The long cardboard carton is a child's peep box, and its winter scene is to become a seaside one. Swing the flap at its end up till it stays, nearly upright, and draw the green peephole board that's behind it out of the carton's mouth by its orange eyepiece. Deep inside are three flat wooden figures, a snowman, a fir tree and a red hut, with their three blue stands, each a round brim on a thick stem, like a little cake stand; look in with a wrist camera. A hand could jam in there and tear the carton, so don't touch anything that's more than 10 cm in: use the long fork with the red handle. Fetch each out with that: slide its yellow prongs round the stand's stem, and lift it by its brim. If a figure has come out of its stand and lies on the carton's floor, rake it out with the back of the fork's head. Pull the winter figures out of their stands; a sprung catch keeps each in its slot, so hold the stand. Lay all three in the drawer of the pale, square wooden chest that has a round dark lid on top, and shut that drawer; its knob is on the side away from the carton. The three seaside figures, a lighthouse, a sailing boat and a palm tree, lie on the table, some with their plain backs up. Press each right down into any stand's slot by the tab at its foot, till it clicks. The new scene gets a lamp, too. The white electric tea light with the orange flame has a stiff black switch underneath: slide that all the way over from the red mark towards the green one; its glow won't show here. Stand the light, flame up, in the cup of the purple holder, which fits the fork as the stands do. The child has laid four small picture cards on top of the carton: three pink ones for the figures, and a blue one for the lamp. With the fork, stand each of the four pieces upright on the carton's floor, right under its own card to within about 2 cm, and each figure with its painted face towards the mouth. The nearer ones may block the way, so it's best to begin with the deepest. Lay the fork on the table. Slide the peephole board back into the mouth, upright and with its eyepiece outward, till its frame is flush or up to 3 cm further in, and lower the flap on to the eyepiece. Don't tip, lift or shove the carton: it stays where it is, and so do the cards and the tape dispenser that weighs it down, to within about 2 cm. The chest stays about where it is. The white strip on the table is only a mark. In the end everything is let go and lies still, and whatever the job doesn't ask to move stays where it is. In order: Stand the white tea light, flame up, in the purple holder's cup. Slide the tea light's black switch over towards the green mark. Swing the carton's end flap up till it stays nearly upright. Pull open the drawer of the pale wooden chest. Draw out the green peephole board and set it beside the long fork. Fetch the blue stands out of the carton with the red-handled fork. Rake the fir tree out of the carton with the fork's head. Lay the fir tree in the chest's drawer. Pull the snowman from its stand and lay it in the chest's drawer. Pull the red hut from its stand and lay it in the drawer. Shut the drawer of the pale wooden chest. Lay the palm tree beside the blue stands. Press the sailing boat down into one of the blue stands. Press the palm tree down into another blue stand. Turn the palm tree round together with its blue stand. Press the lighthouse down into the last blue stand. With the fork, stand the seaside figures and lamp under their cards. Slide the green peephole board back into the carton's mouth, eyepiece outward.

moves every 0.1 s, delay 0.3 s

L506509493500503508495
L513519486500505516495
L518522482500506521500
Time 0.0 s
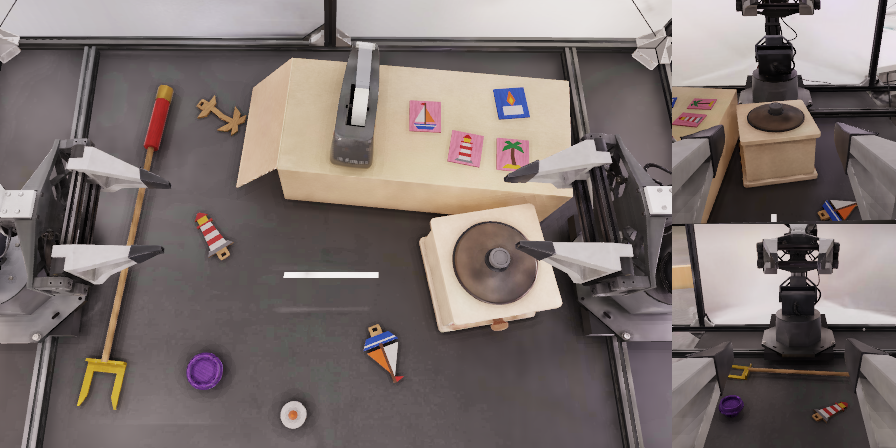C572 R541613292401490498498501600061 L458619293600496499499500400061

L519521480500507521500
L521525475501507526500
L523529471502508530500
L524532467502508533500
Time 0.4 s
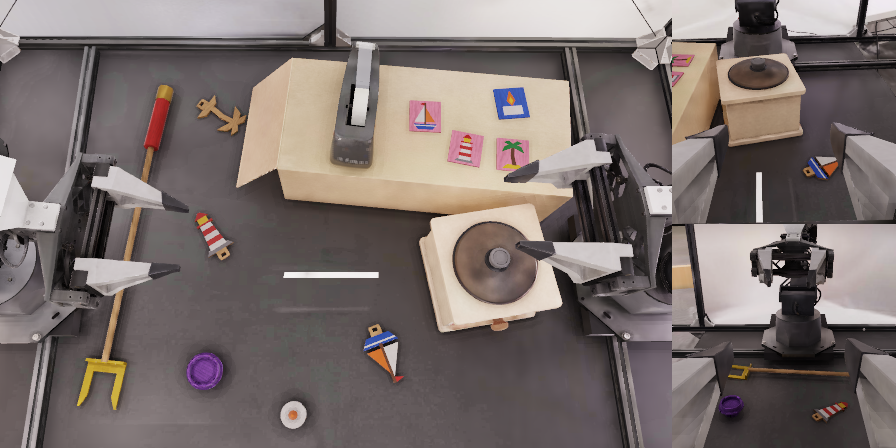C572 R541613292401490498498501600061 L462627289599516493493500400057

L524532466503507533500
L523533464503506533500
L522533463504505533500
L522533462505504533500
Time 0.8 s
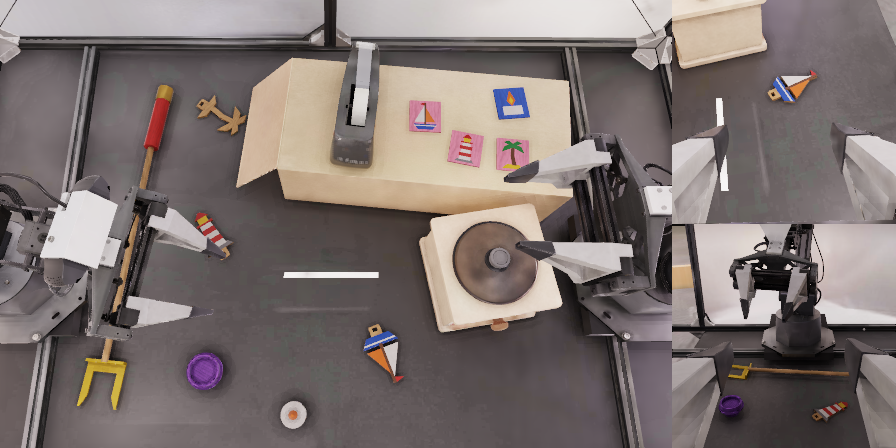C572 R541613292401490498498501600061 L469640279584552485484498401057

L522533460506503533500
L521534457507501532500
L520535456509501532500
L519537454509501531500
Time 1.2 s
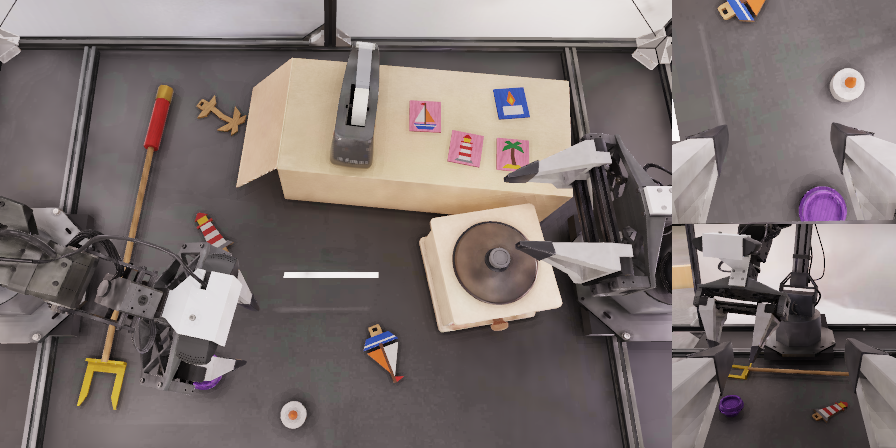C572 R541613292401490498498501600061 L475655266554583486479497402057

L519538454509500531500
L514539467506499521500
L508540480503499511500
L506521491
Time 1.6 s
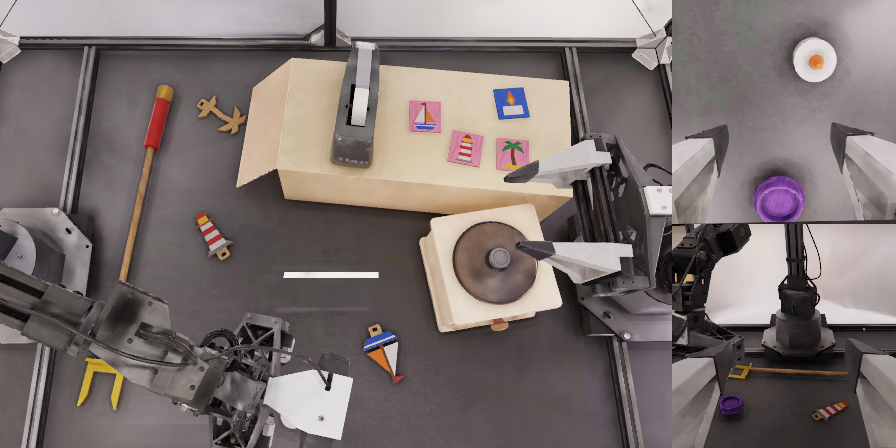C572 R541613292401490498498501600061 L480670253519598495478500402057

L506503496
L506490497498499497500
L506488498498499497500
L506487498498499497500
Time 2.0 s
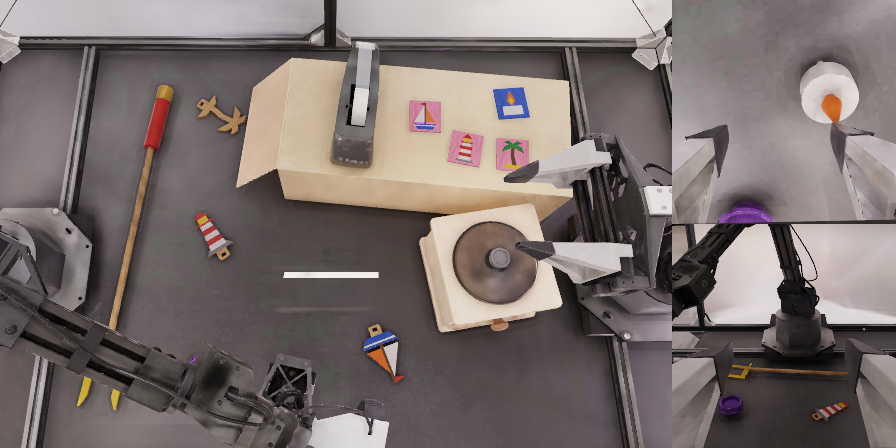C572 R541613292401490498498501600061 L482687245497600503478502402057

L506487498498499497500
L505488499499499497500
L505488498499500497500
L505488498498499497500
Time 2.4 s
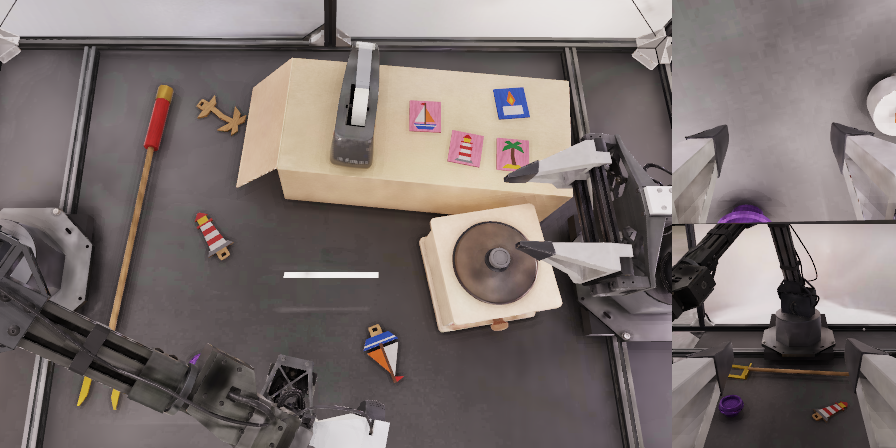C572 R541613292401490498498501600061 L482687244497600503478502402057

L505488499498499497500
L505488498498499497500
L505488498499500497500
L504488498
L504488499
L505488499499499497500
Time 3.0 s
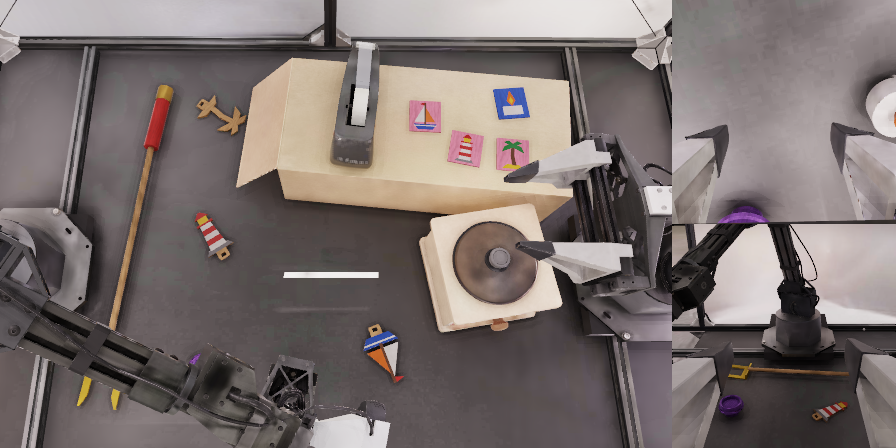C572 R541613292401490498498501600061 L482687244497600502478502402057

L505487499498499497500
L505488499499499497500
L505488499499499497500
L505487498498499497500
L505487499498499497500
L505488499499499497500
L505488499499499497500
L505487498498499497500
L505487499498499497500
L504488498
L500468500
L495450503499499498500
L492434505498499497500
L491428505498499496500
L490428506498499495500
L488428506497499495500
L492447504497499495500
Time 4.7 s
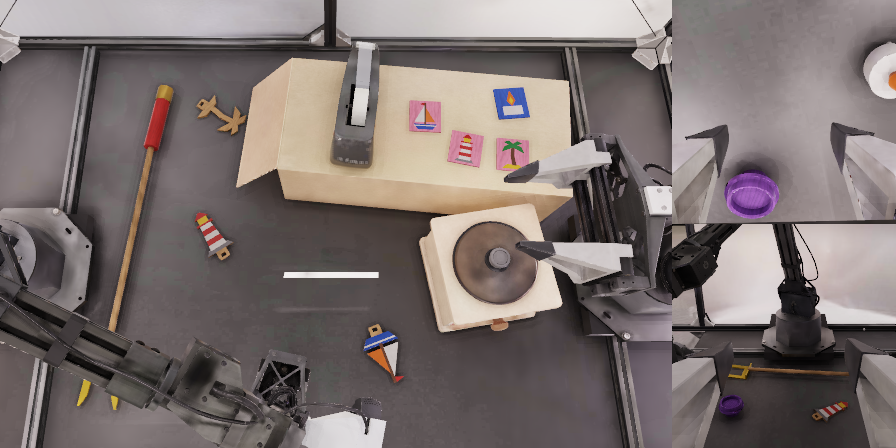C572 R541613292401490498498501600061 L480679246496600504478503402057

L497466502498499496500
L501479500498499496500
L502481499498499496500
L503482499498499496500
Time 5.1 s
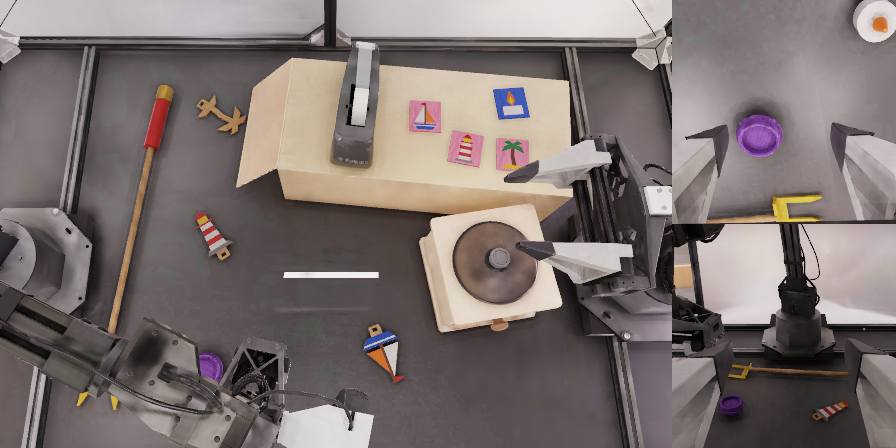C572 R541613292401490498498501600061 L476662248496600503478502402057

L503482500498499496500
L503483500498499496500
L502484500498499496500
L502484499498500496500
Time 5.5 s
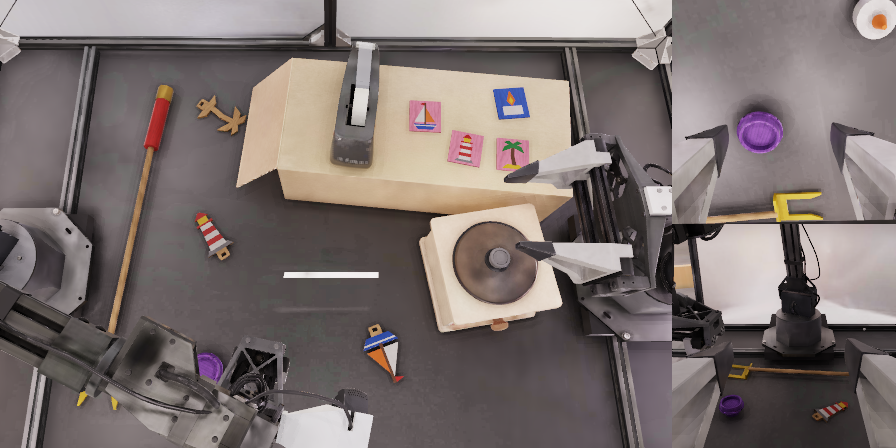C572 R541613292401490498498501600061 L475661248496600503478502402057

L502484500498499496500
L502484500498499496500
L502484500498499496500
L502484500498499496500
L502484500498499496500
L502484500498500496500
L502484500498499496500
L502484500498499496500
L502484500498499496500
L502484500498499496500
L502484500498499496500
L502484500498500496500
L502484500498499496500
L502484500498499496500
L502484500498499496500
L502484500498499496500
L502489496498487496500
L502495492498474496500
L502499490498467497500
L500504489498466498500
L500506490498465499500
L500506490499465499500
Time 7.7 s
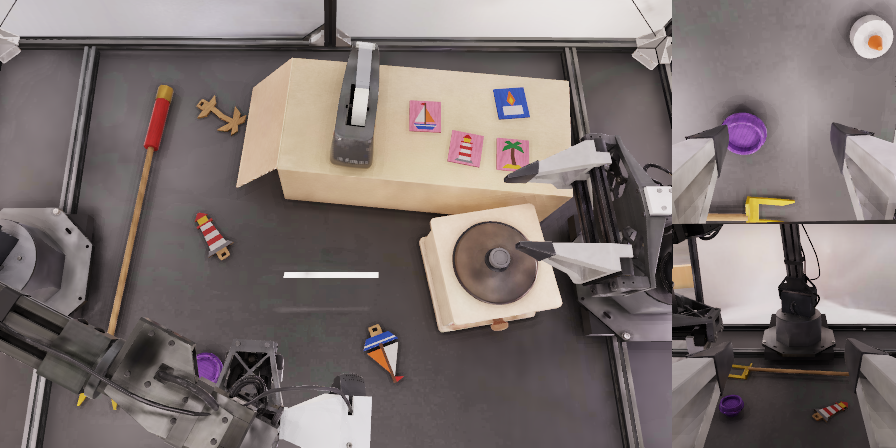C572 R541613292401490498498501600061 L476661247498600502499502400057

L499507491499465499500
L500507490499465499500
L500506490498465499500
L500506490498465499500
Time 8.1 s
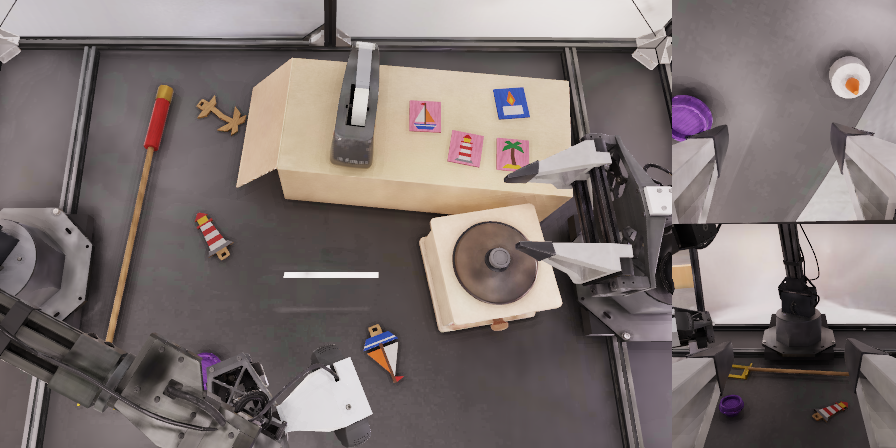C572 R541613292401490498498501600061 L476665243498600501542502409057

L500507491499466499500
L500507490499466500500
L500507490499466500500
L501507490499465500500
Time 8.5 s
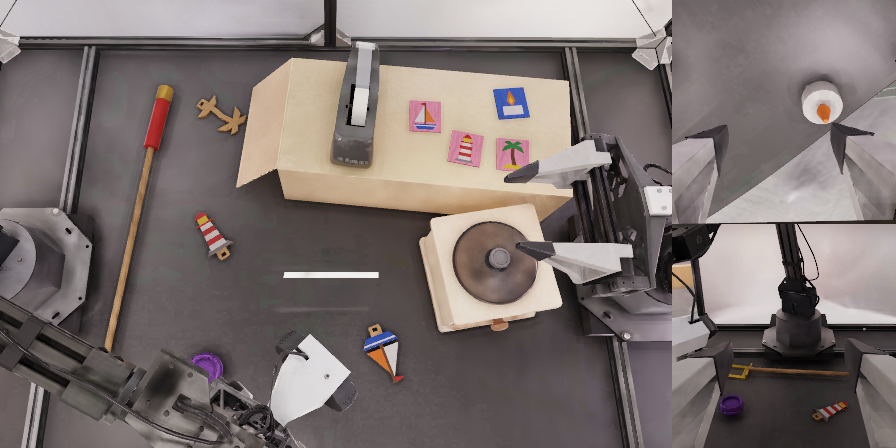C572 R541613292401490498498501600061 L476670239498600500577502437057

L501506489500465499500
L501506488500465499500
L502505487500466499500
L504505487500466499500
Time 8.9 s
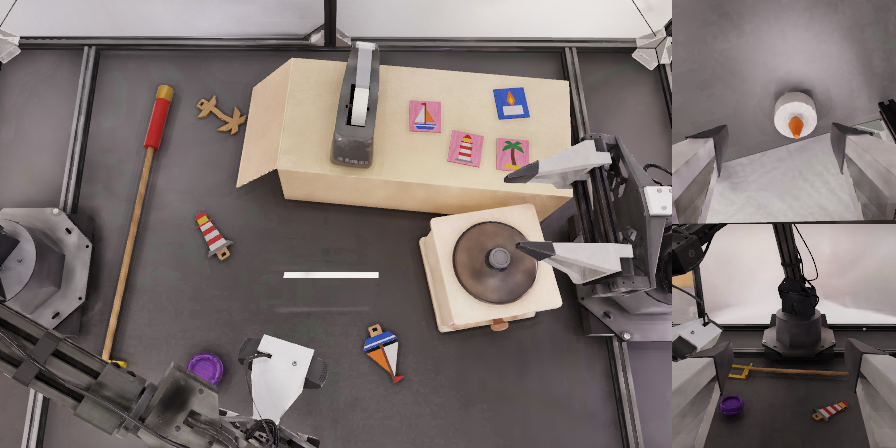C572 R541613292401490498498501600061 L476676235497600500597503476057

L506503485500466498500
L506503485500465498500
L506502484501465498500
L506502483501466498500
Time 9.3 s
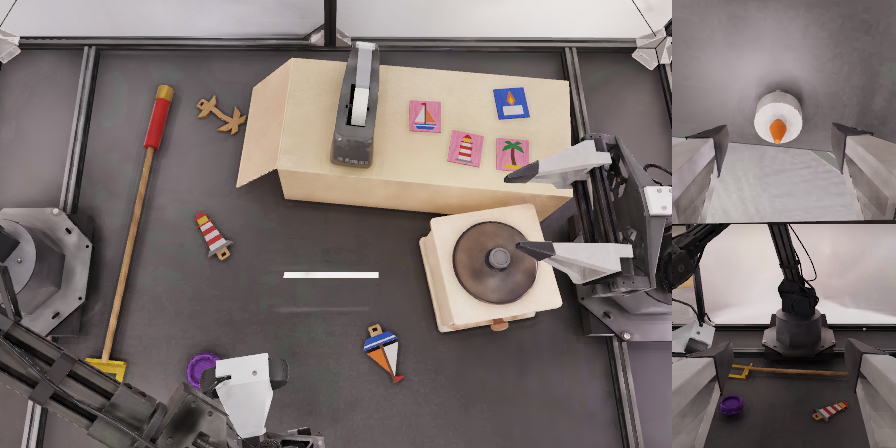C572 R541613292401490498498501600061 L476681231496600500598504521057

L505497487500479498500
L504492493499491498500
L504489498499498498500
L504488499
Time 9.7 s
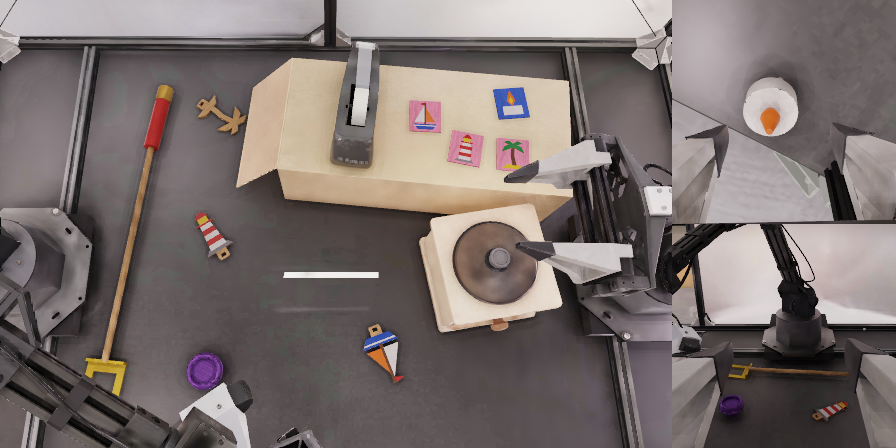C572 R541613292401490498498501600061 L477687226496600502581502559057

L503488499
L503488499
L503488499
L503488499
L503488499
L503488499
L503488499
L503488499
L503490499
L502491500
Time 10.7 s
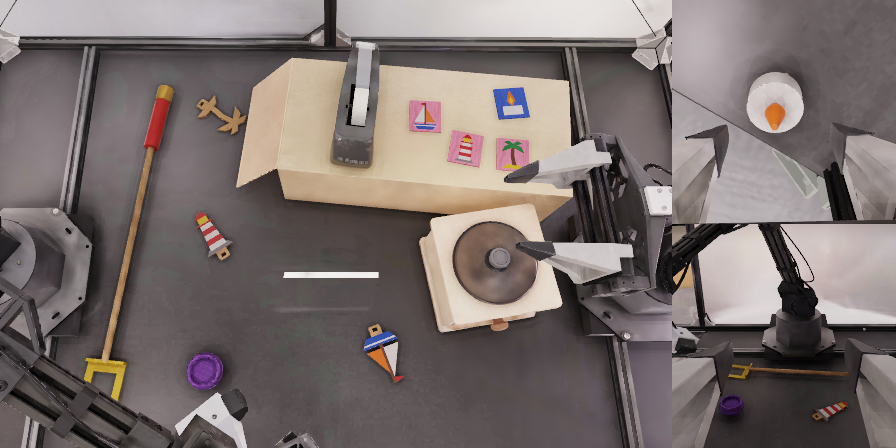C572 R541613292401490498498501600061 L477687225496600503579502562057

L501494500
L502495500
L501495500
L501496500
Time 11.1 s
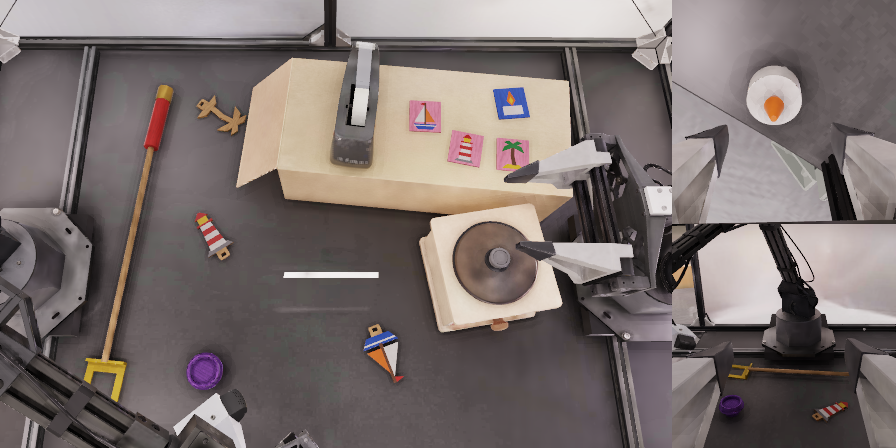C572 R541613292401490498498501600061 L478685225497600502578501562057

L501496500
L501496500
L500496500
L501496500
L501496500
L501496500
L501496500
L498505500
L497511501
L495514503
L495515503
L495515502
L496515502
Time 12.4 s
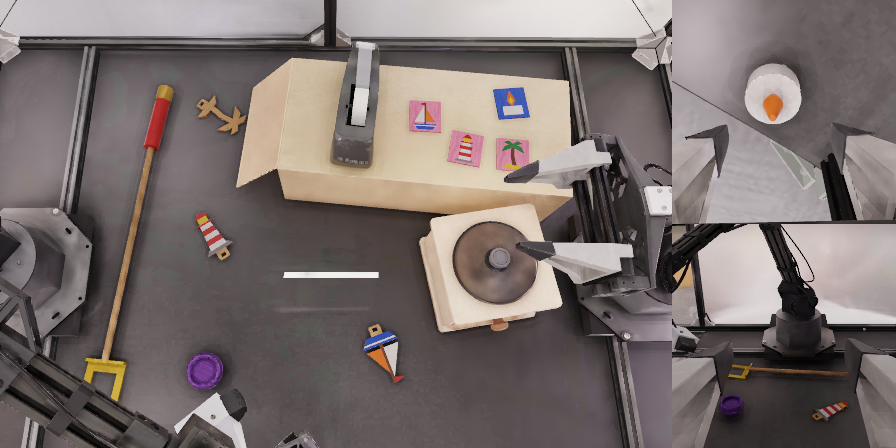C572 R541613292401490498498501600061 L478686224498600501578501562057

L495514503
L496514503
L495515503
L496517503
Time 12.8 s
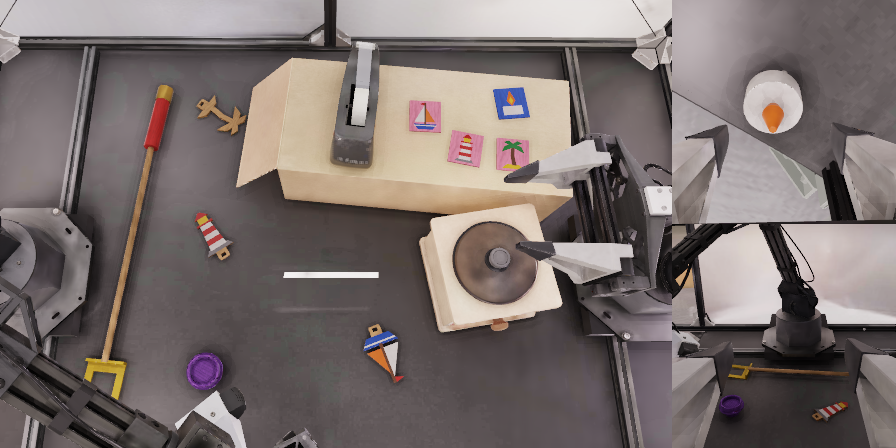C572 R541613292401490498498501600061 L478689225499600500578500563057

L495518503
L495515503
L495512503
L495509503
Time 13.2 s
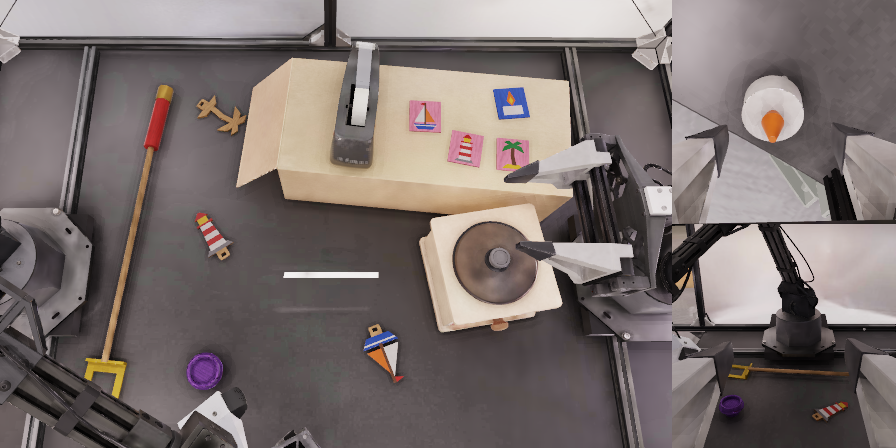C572 R541613292401490498498501600061 L478691225499600500578500563057

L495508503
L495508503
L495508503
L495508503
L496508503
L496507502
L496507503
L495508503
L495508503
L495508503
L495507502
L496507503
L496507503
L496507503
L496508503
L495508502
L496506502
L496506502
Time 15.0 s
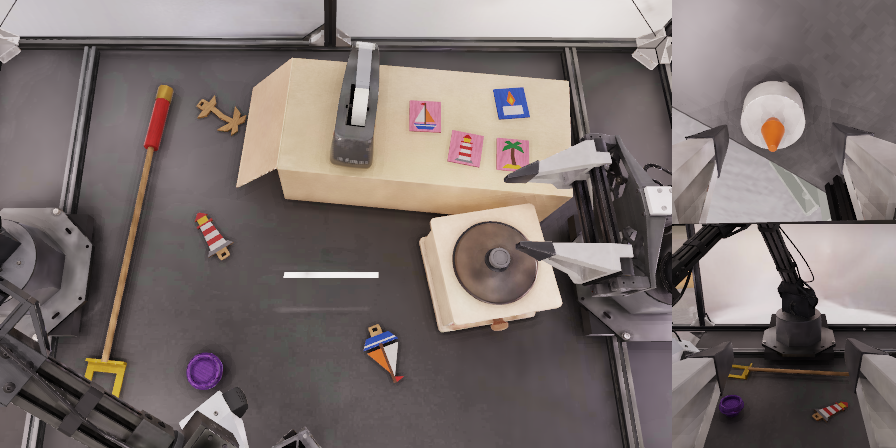C572 R541613292401490498498501600061 L478693225499600500578500563057

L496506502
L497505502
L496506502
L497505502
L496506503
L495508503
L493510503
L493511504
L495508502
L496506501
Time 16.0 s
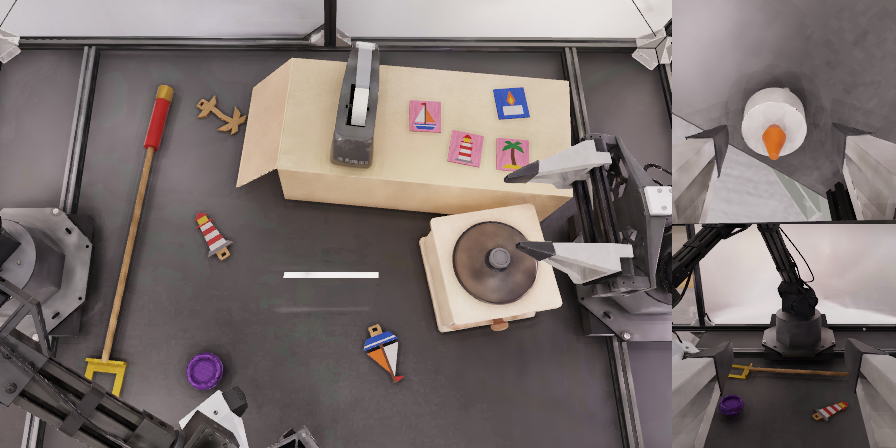C572 R541613292401490498498501600061 L477694225499600501578501563057

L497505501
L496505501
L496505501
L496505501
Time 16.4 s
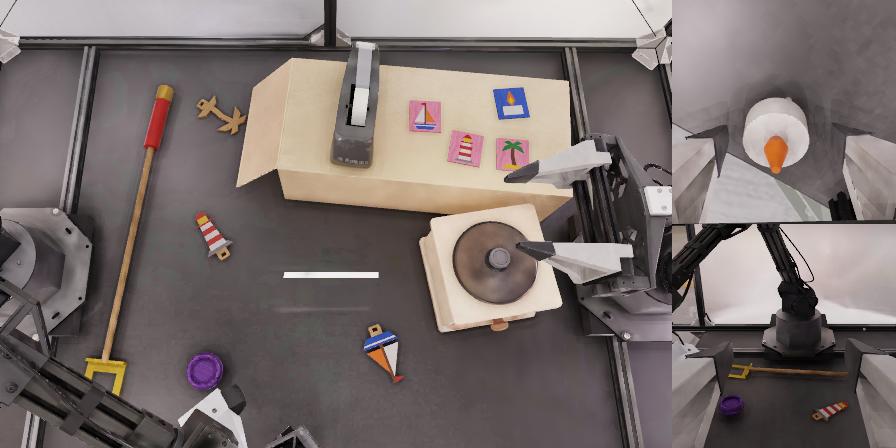C572 R541613292401490498498501600061 L477695225499600501578501563057

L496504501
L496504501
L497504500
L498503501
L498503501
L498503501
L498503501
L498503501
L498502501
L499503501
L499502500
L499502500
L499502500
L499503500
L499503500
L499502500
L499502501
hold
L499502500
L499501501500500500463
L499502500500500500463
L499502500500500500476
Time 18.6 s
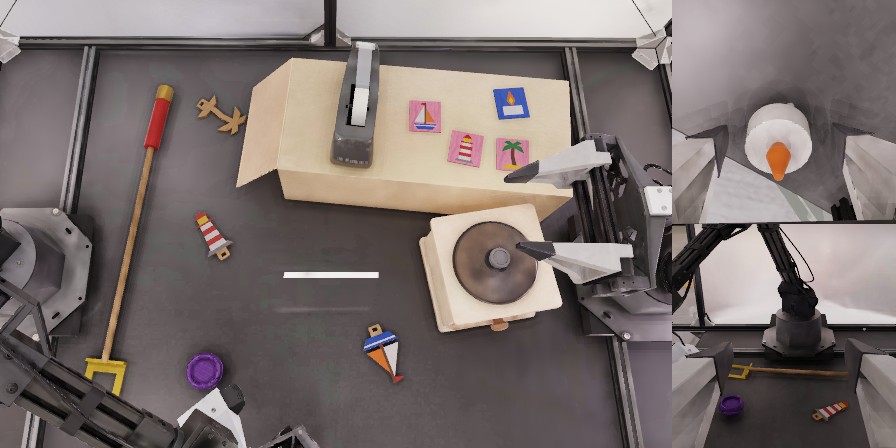C572 R541613292401490498498501600061 L476696226498600501578501563057

L499501500500500500485
L499501500500500500485
L499501500500500500485
R486516494501500494481 L501480505500504498490
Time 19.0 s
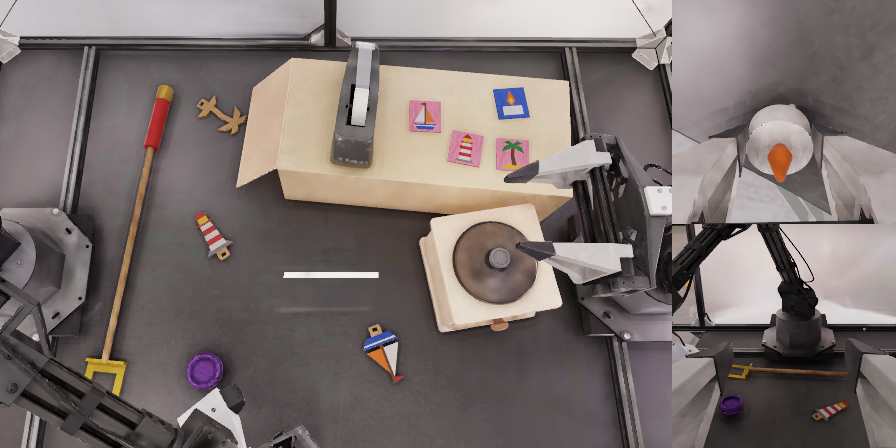C572 R541613292401490498498501600061 L476696226498600501578501563035

R473533488501499488481 L503458509500508496490
R465543482500500484489 L509454521499518489490
R463543481499501484500 L515462530498525484490
R462538481499503486500 L519473538499528481490
R461534483499504487500 L521477541499528480490
